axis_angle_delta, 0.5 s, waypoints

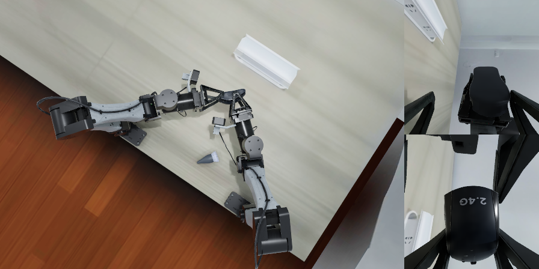R 313 -5 237, 65 76 3, -2 -2 100, 52. L 283 44 216, 69 -72 -10, 8 -7 99, 98. Camera 105 -10 1157, 4 3 -100, 56 -83 0

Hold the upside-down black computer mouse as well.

right position: -0.6 0.4 0.3; rotation: 0.49 -0.66 0.57 3.1; gripper: 1.1
left position: 0.5 -1.7 2.1; rotation: -0.70 -0.64 0.32 4.9
